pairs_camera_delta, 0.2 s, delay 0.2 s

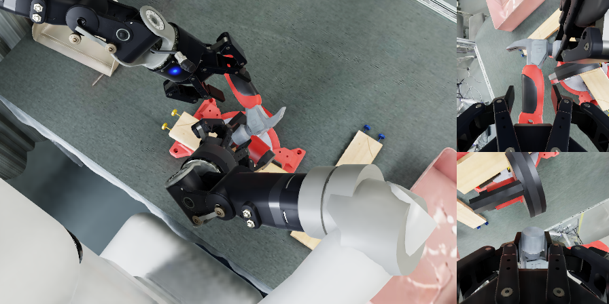R 18 -27 874, 34 -41 84, -58 -80 -16, 31. L 7 -110 842, 63 25 73, -74 50 46, 55. Camera 1102, 0 -29 -96

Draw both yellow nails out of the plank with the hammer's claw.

R: grip=-31 | L: position x=+5 y=+2 z=+10 rotation rx=+0.0 ry=+0.0 rz=-0.2 grip=+1
